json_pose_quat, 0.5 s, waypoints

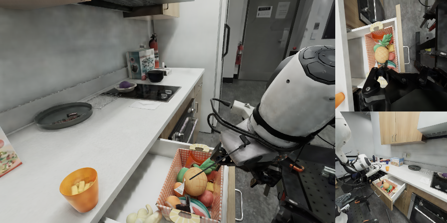R 360 106 216, 22 -28 -93, -97 2 -24, 88. Camera 382 468 577, 37 -82 -44, -92 -40 -4
{"arm": {"position": [0.360, 0.106, 0.216], "rotation": [0.017, 0.676, -0.714, 0.183], "gripper": 0.088}}

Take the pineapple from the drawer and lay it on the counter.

{"arm": {"position": [0.428, 0.083, 0.206], "rotation": [0.084, 0.712, -0.692, 0.088]}}
